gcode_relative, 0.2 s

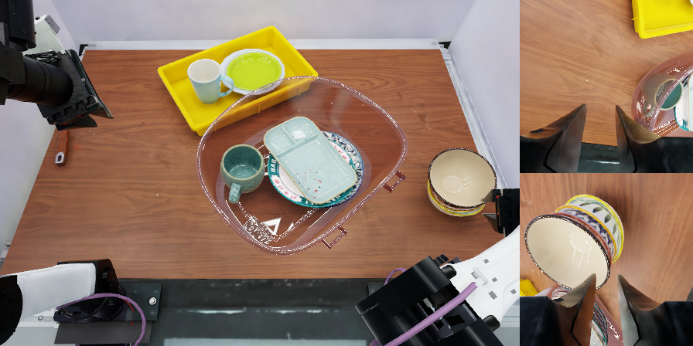R 139 -419 146, 46 -30 -83, -88 -3 -48, 21. L 267 288 263, 57 -6 -82, 31 -91 28, 29. Camera -122 4 722, 51 1 -86, 0 -100 -1

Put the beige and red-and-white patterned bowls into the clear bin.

T1 G91 G1 X-0.6 Y0.0 Z-0.2 A-0.2 B-0.1 C0.1 S21.3
T2 G91 G1 X0.0 Y0.0 Z0.0 A0.0 B0.0 C0.0 S28.2
